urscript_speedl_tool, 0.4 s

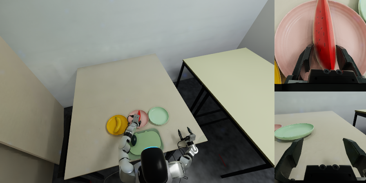R 370 1024 435, -27 -11 96, 96 7 27, 82. L -24 1065 546, 23 65 73, 96 0 -30, 45. Camera 1091, -2 76 65, 100 3 0

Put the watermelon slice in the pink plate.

speedl(in_tool([0.000, 0.000, 0.000, 0.00, 0.00, 0.00]), a=5) # right
rq_move(0) # right
speedl(in_tool([0.002, 0.001, -0.001, 0.00, 0.00, 0.00]), a=5) # left
rq_move(0) # left
